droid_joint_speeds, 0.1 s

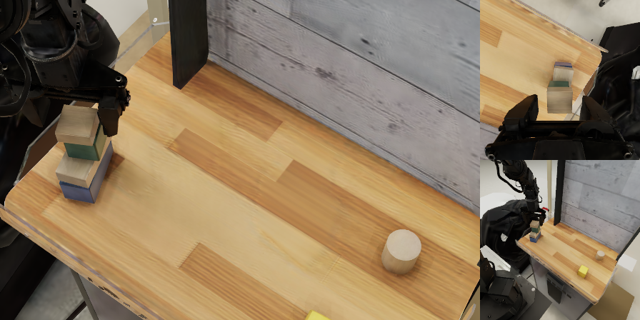R joints 29 10 28 0 50 4, 260 137 99, 4 1 -100, -40 92 -1, 52. Camera 17 -176 640, 44 27 -86, 53 -85 0

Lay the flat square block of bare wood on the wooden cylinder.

[-0.01, 0.01, 0.00, 0.00, -0.01, -0.01, 0.00]
